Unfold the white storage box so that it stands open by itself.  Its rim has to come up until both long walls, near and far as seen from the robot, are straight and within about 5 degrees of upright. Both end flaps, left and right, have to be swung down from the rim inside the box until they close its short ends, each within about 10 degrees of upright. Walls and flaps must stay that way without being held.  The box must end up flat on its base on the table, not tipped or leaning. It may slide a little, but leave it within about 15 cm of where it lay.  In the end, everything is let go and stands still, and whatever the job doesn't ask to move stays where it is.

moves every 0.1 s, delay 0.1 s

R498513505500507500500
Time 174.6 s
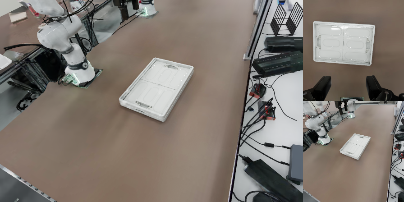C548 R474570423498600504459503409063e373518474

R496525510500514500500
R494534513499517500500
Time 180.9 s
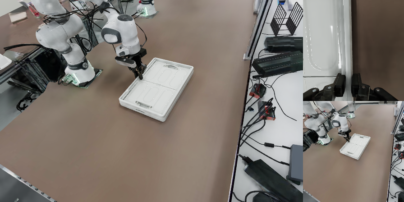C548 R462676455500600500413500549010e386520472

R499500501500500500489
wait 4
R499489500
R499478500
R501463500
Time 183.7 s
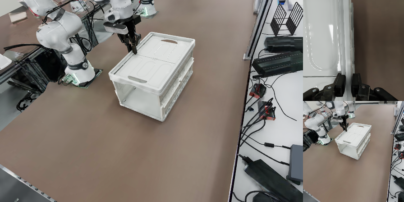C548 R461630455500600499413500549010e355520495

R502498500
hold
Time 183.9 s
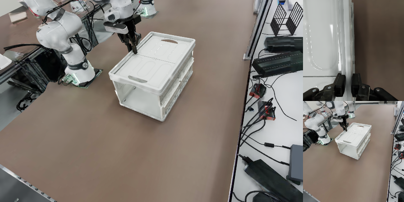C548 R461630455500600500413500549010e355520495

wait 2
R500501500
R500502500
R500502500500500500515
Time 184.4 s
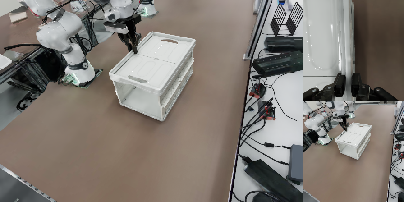C548 R461629455500600500413500549010e355520495

R500502500500500500515
R500502500500500500515
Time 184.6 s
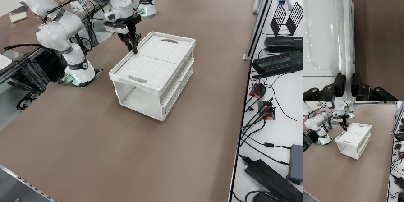C548 R462629455500600500413500549013e355520495

R499503500501500500509
R498504500
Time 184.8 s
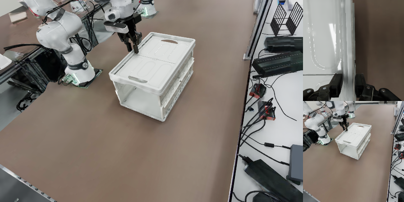C548 R462629455500600500413501549024e355520495

R499502500
R499502501
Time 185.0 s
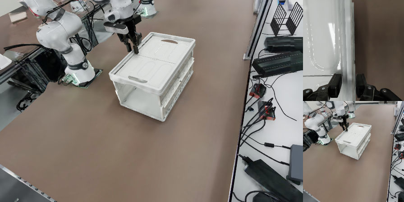C548 R462630455500600500413500549025e355520495

R499502501
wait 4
R501486498500500500538
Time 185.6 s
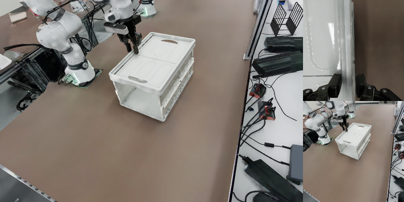C548 R462630455500600500413500549025e355520495

R502471497500500500538
R507473485499500501535
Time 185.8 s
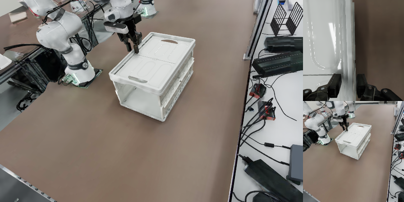C548 R463625455501600500413501549034e354520495

R513487473499499502528
R518500468499500502522
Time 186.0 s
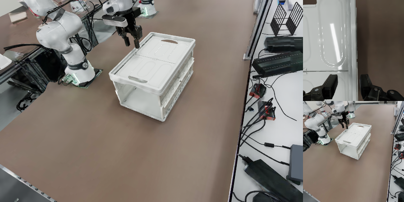C548 R464621452501600499413501549044e355520495

R520501469499500501515
R518501471498500501508
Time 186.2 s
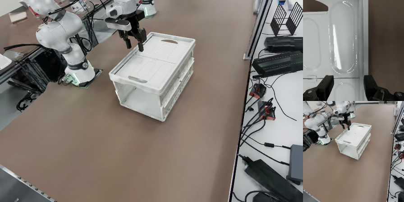C548 R468622445500600499413500549057e361518490

R518504470
R513504478
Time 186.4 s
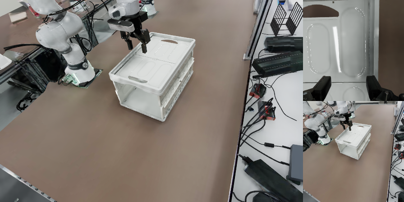C548 R472622439499600498413500549063e366518487

R513503479499499501500
R514503476
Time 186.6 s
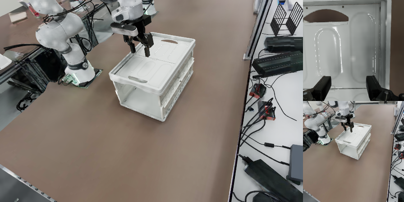C548 R475623434499600498413500549062e371518482

R519506468498500501500
R512505478
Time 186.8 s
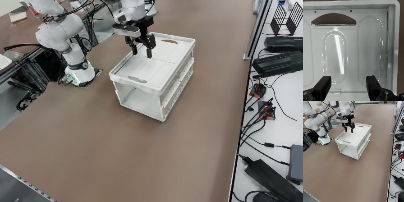C548 R478624430499600497413500548062e373518480

R509512486498500502500
R507520486497500502500
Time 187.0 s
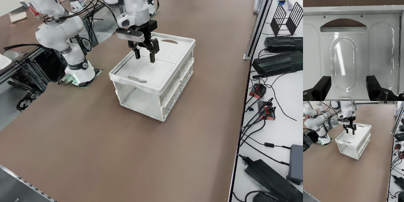C548 R480626425498600496413500548062e378518475

R507519487
R503522492497501502500
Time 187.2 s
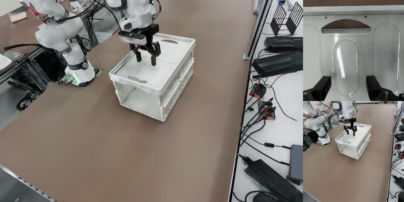C548 R482631423497600495412500548062e380519473

R497524497494500503500
R498527499494500503500
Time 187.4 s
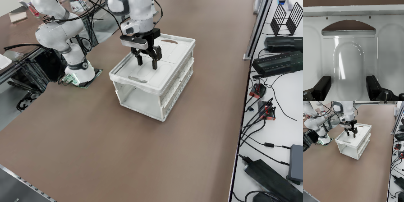C548 R482634422495600492413499549062e382520471

R498530493493500504500
R496527487490500505500
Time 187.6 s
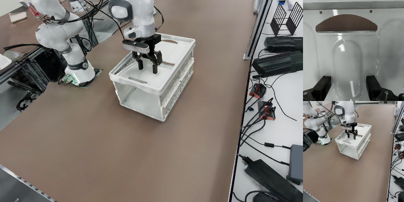C548 R481641421493599488412499548062e385520469

R496528490490500505500
R494528486490500505500
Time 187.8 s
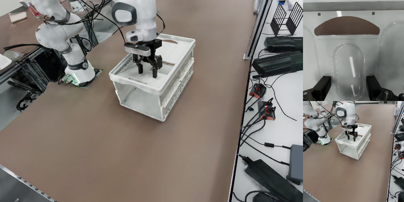C548 R480647419489598481412499548062e388522467

R490524480489501505500
R491523480490501505500
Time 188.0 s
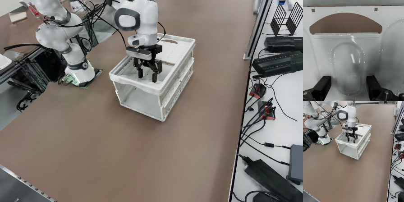C548 R478652416486596475412500548062e391523464

R490521479491500505500
R488518474490500505500
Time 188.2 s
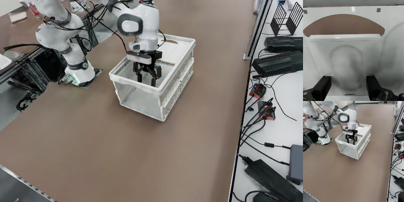C548 R476657413482593469413499549062e394524462

R488515474491500505500
R488512475493500503500
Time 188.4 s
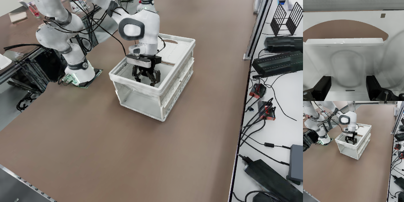C548 R473662407478590461412499548062e396526459

R487507473495500502500
R488505476496500502500
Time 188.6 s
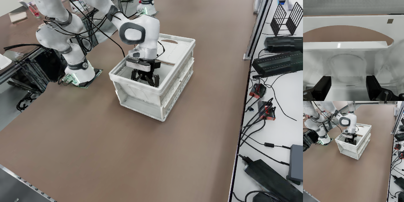C548 R470663402477588458413500548062e397527458

R491505481
R500493497501500499500
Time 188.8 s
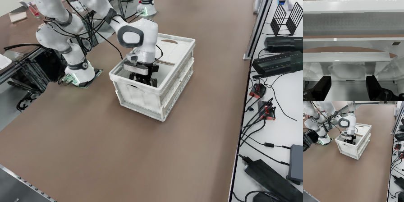C548 R468665399476587457413499548062e397527457

R505481507503500498500
R511465520506500497500
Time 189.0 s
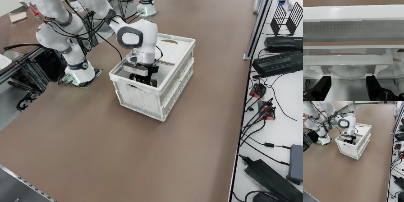C548 R469663398477588458412500548062e397527457

R512458527508501496500
R514454529510500495500
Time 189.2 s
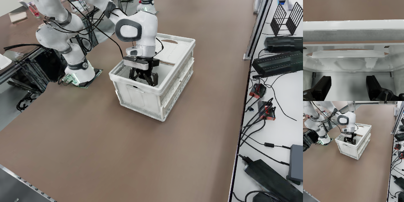C548 R473653405481591464413501549062e392524462

R513454528510500495500
R515457531510500495500
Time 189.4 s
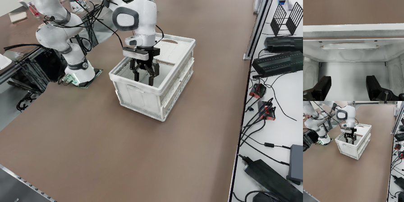C548 R476643411485594471413501549062e387521467

R516457532510500496500
R515468531509500496500
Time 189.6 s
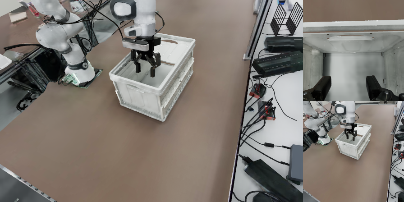C548 R480635418489597478413501549062e384520471

R514478528508500497500
R513486527507500497500
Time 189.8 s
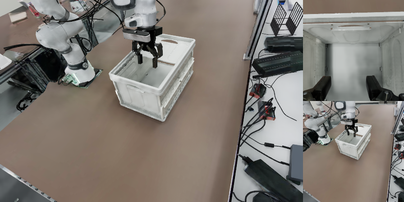C548 R482630422491598482413501549062e382520472

R509489517504500498500
R509491518504500498500
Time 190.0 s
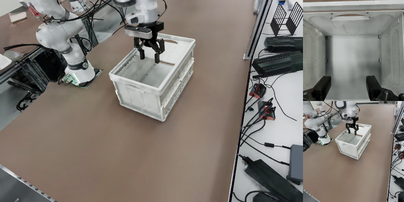C548 R486627428494599487413501548062e382519473

R512495525505500498500
R517494533507500497500
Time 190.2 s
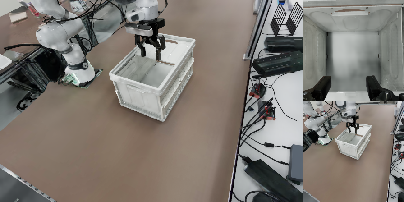C548 R488626433495599491412501548062e382519474

R511496521504500499500
R510498518504500499500
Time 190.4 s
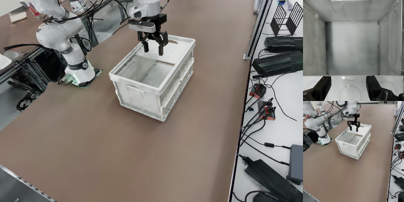C548 R491625438497600494412500548062e382519474

R515499524505500498500
R519497533506500497500
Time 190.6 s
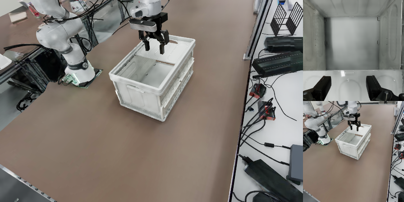C548 R493625442498600497412500548062e383520474

R511498519503501498500
R510506517503501498500
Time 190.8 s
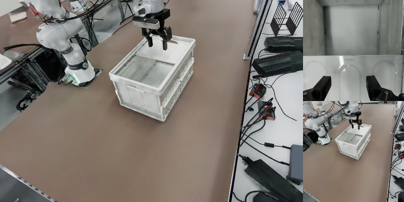C548 R496624448500600500412500548062e384520474

R513514522505500497500
R512514521505500498500
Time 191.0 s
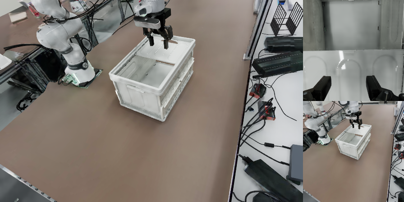C548 R498626452502600503413500549062e384520474

R505520507503500498500
R501528499503500498500
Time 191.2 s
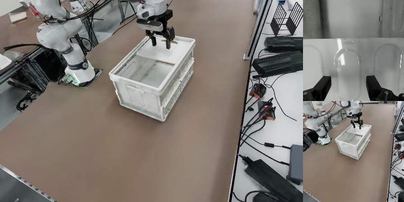C548 R501629456503600506413500549062e386520473

R501525500503500498500
R503524503505500497500
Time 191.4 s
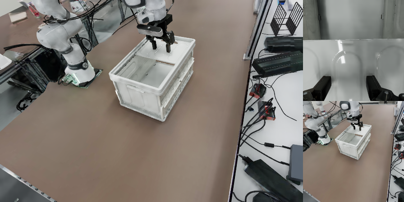C548 R501636456504600508413500549062e388521472

R504524506508500495500
R502531506509500495500
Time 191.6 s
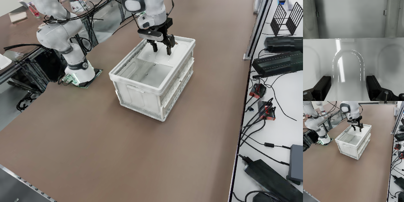C548 R501639457507599513413500549062e389522471

R505532508509500495500
R509526514510500495500
